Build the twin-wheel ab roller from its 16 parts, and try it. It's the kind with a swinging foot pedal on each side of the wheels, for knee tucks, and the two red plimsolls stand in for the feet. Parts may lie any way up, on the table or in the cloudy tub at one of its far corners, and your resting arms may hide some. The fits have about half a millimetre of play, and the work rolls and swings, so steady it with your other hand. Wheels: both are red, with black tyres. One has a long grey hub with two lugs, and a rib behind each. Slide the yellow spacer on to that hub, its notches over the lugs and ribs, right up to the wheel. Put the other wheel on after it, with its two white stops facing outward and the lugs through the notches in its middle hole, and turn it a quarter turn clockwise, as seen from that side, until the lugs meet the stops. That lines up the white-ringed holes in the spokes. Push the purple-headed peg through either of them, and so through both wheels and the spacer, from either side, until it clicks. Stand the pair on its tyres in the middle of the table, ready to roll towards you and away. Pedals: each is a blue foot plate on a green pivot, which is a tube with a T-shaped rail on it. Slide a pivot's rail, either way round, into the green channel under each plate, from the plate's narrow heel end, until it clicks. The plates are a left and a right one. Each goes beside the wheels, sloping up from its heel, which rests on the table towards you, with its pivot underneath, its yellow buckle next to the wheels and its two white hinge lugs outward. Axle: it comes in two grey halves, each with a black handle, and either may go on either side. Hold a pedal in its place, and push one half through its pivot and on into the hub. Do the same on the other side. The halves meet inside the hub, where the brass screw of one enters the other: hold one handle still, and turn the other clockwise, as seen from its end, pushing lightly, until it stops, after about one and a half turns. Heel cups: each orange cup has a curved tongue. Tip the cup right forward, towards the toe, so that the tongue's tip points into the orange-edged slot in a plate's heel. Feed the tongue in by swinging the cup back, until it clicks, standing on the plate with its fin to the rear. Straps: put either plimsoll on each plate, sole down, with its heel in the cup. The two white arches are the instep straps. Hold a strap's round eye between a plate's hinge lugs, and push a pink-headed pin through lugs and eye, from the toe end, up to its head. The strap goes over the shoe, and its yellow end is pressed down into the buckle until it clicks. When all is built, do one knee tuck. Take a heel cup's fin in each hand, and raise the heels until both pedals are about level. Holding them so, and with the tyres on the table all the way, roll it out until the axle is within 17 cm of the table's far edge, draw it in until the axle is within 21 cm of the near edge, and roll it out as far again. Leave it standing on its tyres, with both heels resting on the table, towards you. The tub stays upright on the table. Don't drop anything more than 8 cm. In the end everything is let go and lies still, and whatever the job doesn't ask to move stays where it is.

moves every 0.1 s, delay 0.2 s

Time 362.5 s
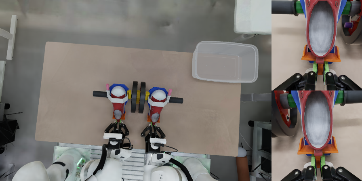C587 R521693215505555583600500494010e588570124 L474693218506557582600498494010e392571143

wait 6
R500495499495500500491 L500495498495500501491
R500490497490500501491 L499490497491500501491
R500485497488500501491 L499485497488500501491
R500485497489500501491 L499485499488500502491
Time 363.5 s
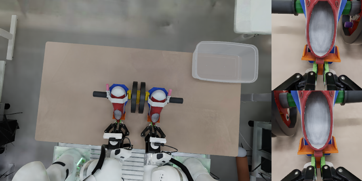C587 R521692215505561579600500494010e590570122 L474691217506563578600498494010e389571142

R499487496489500501491 L500487498488500502491
R499486497488500501491 L500487498488500501491
R500485499489500501491 L500486499489500501491
R499486499488500501491 L500486499488500502491
